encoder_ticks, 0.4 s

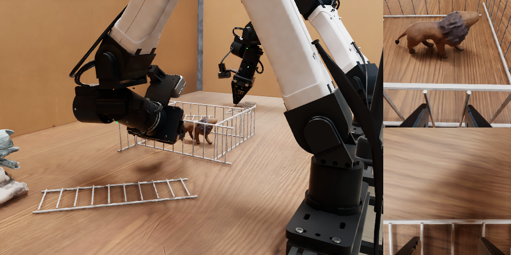R joints -30 131 99 -45 -11 -42, 438 -467 30, 28 4 -96, 22 -98 2, 41. L joints 3 118 63 -39 63 96, 328 114 56, 1 -89 -45, -100 0 -2, 27. Camera -53 709 243, 49 -84 -24, -87 -50 0
1711,3536,3180,1531,1928,1574,41,2085,3389,2763,1601,2764,3144,27

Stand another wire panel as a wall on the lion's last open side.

1713,3543,3159,1530,1926,1575,42,2086,3402,2763,1601,2765,3140,15
